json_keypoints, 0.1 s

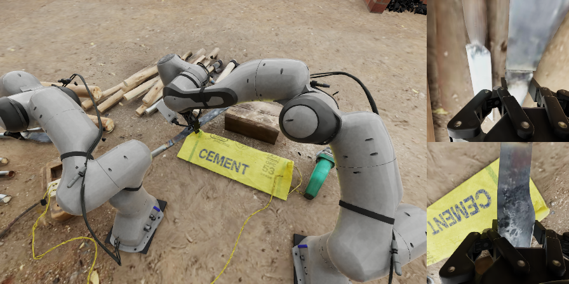R 383 235 137, -1 -21 -98, 67 72 -16, 61. L 218 1135 7, -5 20 -98, -97 -25 0, 41. Camera -175 10 844, 57 13 -81, 24 -97 1
{"right": {"points": [384.2, 260.1, 254.2, 355.9, 205.5, 143.5, 410.3, 264.1, 130.3]}, "left": {"points": [224.1, 1110.4, 124.8, 188.5, 1127.0, 7.4, 247.1, 1142.1, 7.4]}}

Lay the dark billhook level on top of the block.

{"right": {"points": [383.9, 258.2, 262.8, 368.8, 217.8, 148.9, 396.6, 247.7, 142.1]}, "left": {"points": [223.1, 1105.9, 143.0, 206.9, 1127.4, 25.6, 226.2, 1132.6, 25.6]}}
